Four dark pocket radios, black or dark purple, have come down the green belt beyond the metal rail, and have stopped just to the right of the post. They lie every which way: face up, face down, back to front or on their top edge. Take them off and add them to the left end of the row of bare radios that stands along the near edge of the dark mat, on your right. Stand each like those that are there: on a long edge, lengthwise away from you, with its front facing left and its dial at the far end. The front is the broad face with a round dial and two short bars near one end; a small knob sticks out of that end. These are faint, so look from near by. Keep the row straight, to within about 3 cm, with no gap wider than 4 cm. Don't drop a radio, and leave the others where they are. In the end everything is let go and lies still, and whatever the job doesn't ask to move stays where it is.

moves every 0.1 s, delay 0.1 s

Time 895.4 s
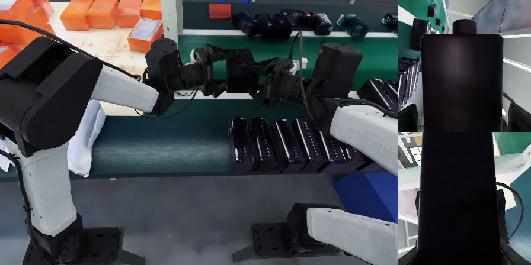C555 R531586354423522559510597477048 L529589360595496531489403523076

L501499501500500500460
L500500501500500500460
L500500500500500500460
L500499500500500500460
L500499500501500500460
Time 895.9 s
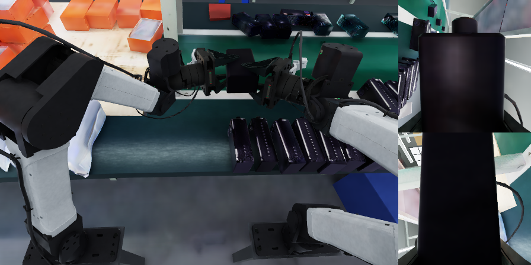C555 R531586354423522559510597478048 L530589360595496531489403523048

L500499500501500500460
hold
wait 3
R500500500500500500536
R500500500500500500536
R500500500500500500530
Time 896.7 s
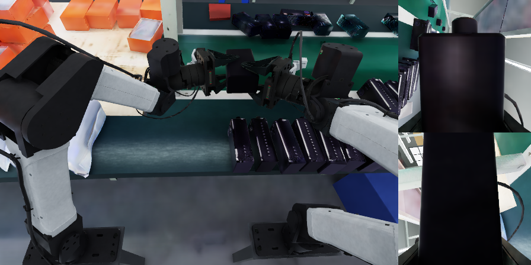C555 R531586354423521560510597478081 L530591360595498531490403524048

L499493499
L499489499502500497490
L499489499502500497490
L499489499502500497490
R511499491 L499490499502500498490
R521496483 L499491499
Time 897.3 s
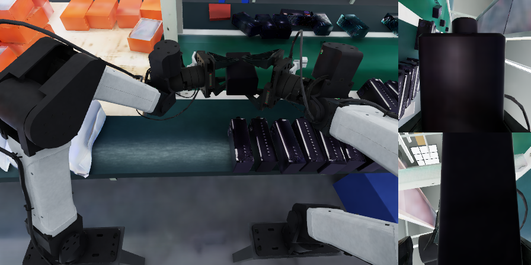C555 R532586354423521560510597478082 L530592360595499531491403524048

R528494475 L499492499
R527495470 L499493499
R521498468497496500500 L496491500502494504490
R519498467496495501500 L492490501503488509490
R514488468497494501500 L488492500503484515490
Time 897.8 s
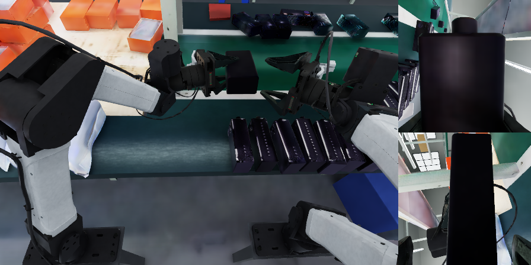C555 R545583346426522564511597479082 L529589361594499535491403522048

R511477470500494501500 L484500497503482520490
R504470479502494495500 L482517496500483525490
R500471487501494491500 L479532495497483529490
R498478495500495486500 L478543493496485531490
R500489501498496482500 L476546490495486533490
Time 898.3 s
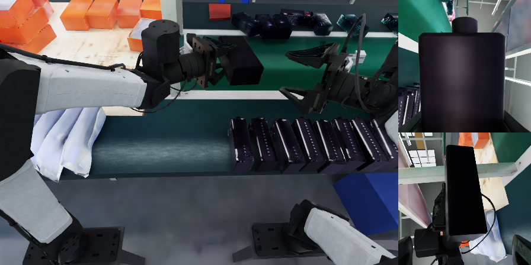C555 R550570342426525563521597485082 L525583360583514554507401515048

R501501503496498479500 L475546486495489533490
R502505503496498478500 L475544483496491534490
R505507502496499477500 L475543481496494534490
R507507501497499476500 L475543479495495535490
R508508500497499475500 L475543478495498535490
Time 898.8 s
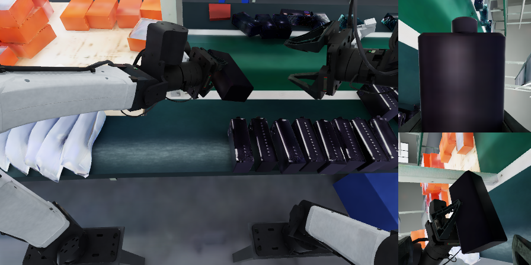C555 R551568346435544562546588486082 L518594355567541562538409519048

R510508499497498475500 L476539478495499535490
R511509498496498475500 L478532478495501534490
R513509497496497475500 L479526478495502533490
R514509495495497475500 L480524478495504532490
R515508494495496475500 L480527477494505532490
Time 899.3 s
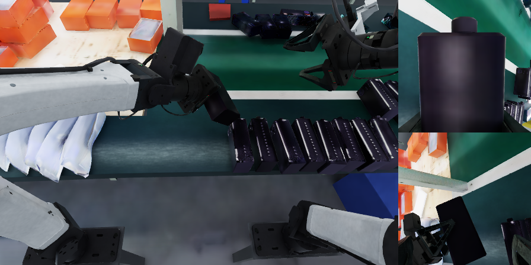C555 R555569347450562560571569488082 L513603348549564559567429522048

R515507493495496475500 L481531476493506533490
R516507491495495475500 L483535475491507534490
R517507490494495475500 L485539475490508535490
R518506489494494475500 L485543474489509536490
R518505488493494476500 L485544473488510537490
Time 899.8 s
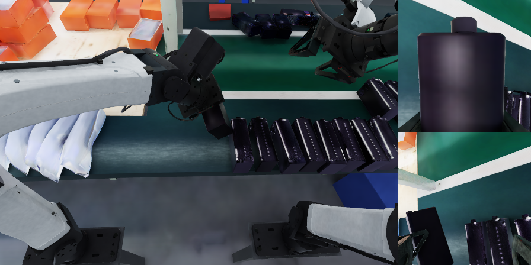C555 R560569346468576557589544491082 L512609341532578553586452517048

R519504486492494476500 L486543473488510537490
R519503486492493477500 L489545474488510536490
R518503486492493478500 L489544475488510533490
R514503486492495483500 L486540478489508530490
R511503487492496486500 L482537482491505524490
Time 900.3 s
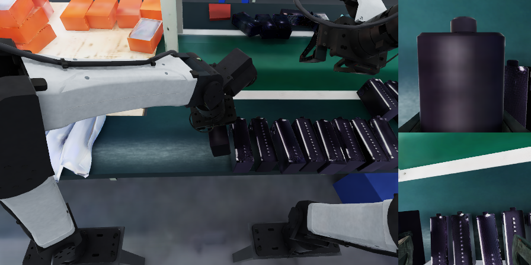C555 R567569344487584552598517497082 L516620335515589543598480509048

R508502489493496489500 L481532486493503520490
R507502490494497491500 L481529488494502517490
R505502491495497493500 L482528489494502516490
R504502492495498494500 L483526490495502515490
R503500493495498495500 L484525490495502514490
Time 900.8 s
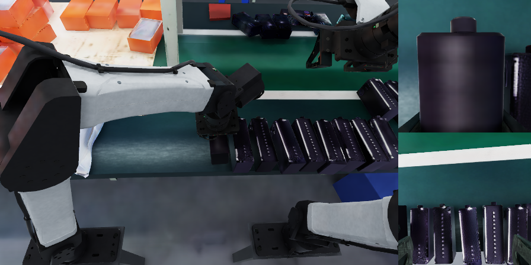C555 R569569342495587548600506500082 L516625333509591541599487507048

R502500493496498496500 L484524491495502513490
R502501493496499496500 L485525491495502513490
R501501493496499497500 L485525491495502513490
R500501493496499498500 L484523491495502513490
R500500494497499499500 L483520491496502512490
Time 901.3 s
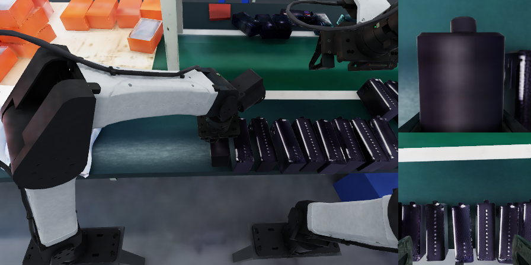C555 R571569341498588547600501501082 L517628333508591540599489507048

R499501495497500499500 L482517491496501512490
R499501495497500500500 L482516491496501512490
R499501495497500500500 L481517490495501513490
R499500496 L480517490495501513490
R499501498 L481516490495501512490
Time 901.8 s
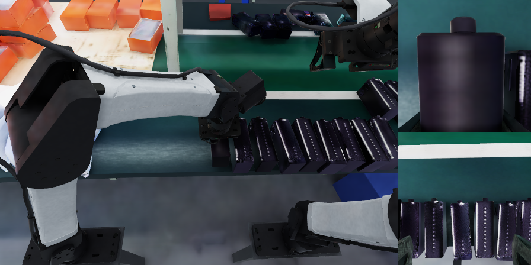C555 R571568341499589546600500502082 L517630333506591540599490507048

R499501499 L483511491496501510490
L487506493497501507490
L491503494498501505490
L494503496498500503490
L496502497
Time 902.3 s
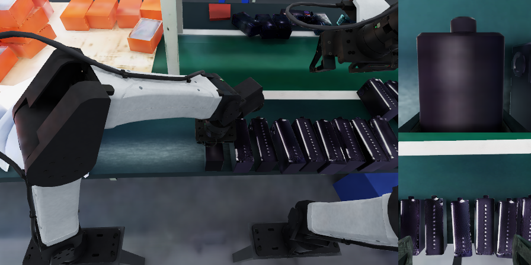C555 R570569340499590544600500502082 L513632331499593537600499506048

L498502499
hold
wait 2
L507504500
L514507500
L514509501
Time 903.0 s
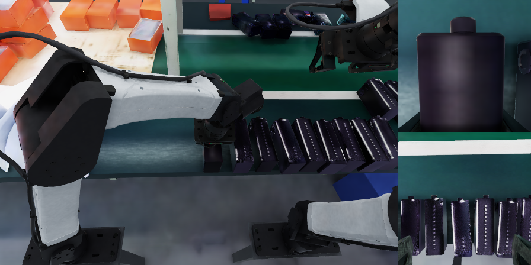C555 R570569340499590544600500502082 L513634330497593536600501505048

L513506502
L511505503501500496490
L511506503501500496490
L511506503501500496514
L511506503501500496513
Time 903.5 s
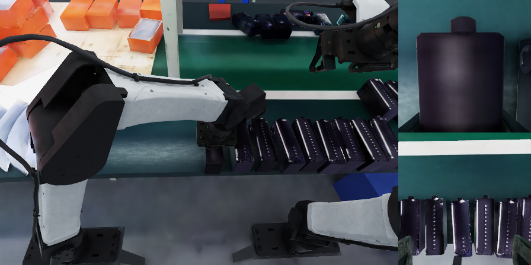C555 R570569340499590544600500502082 L513634330496593536600503505048

L511506503501500496512
L508505501
L507503500
L507502500499500497500
L507489499499500497500
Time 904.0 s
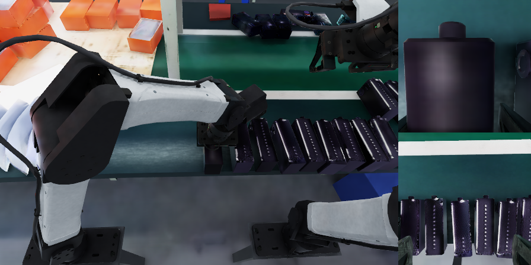C555 R570569340499590544600500502082 L514635331496593537600502505060

L506476499499500497500
L506464499499500497500
L503454498
L497451496
L490451494
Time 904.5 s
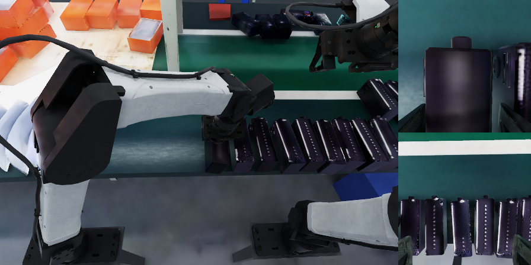C555 R570569340499590544600500502082 L519626333501592538600497505060

L478454492498499503500
L468455491498499503500
L454460491498499504500
L449463492498500503500
L446472494498500504500
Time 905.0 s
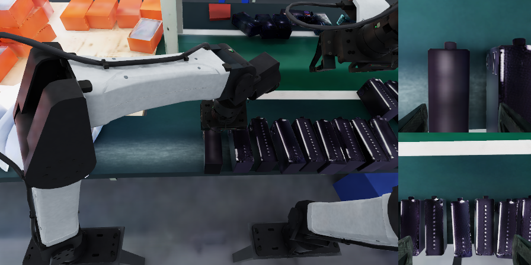C555 R570569340499590545600500502082 L514614331502592539600495505060

L457482494497500505500
L464488493497501505500
L467491492497502504500
L465491492497501504500
L468486494
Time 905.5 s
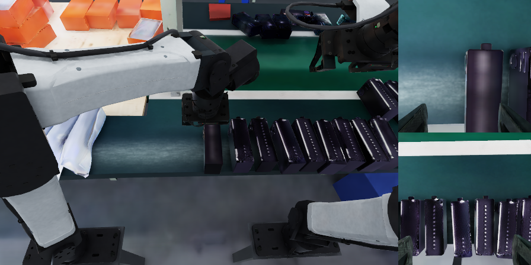C555 R570569340499589545600500502082 L504612331500593537600498506060

L473485495
L475488494
L475490494
L475490495
L475489495
